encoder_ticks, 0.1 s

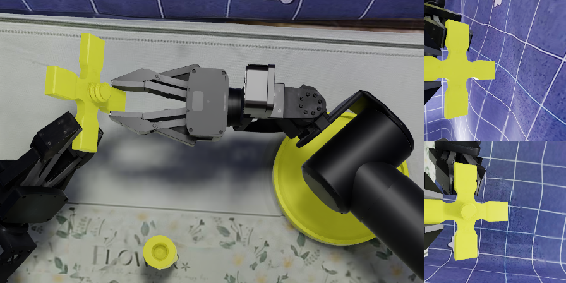R joints -21 -17 48 -78 -22 -20 46, 375 129 190, 4 100 7, 99 -5 12, 30. L joints 22 20 12 -98 111 61 -32, 331 174 216, 63 -67 39, -10 43 90, 30. Camera 155 26 840, 25 0 -97, -1 -100 0
1809,1860,2594,1160,1793,1818,2570,30,2296,2272,2189,936,3311,2747,1684,30

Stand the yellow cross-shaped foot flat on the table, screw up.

1809,1862,2593,1161,1795,1819,2569,0,2295,2272,2190,936,3311,2747,1684,59
